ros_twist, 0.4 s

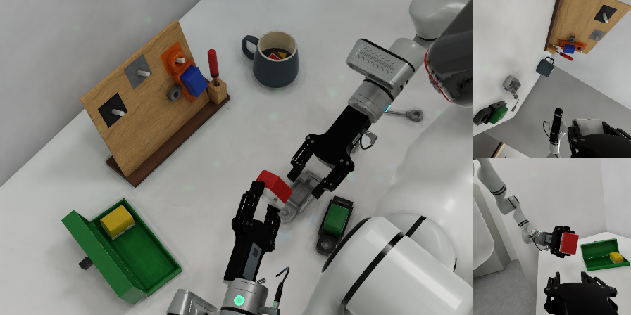R 204 33 167, -1 95 -32, 97 -7 -23, 44. L 221 116 206, 40 -91 8, 42 27 87, 48. Camera -31 463 1079, 33 -37 -87, -75 -66 0

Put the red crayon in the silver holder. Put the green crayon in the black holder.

right_twist: {linear: {x: 0.026, y: 0.030, z: 0.058}, angular: {x: 0.51, y: 0.27, z: -0.13}}
right_gripper: {position: 0.045}
left_twist: {linear: {x: -0.001, y: 0.000, z: -0.001}, angular: {x: 0.00, y: 0.00, z: 0.00}}
left_gripper: {position: 0.036}
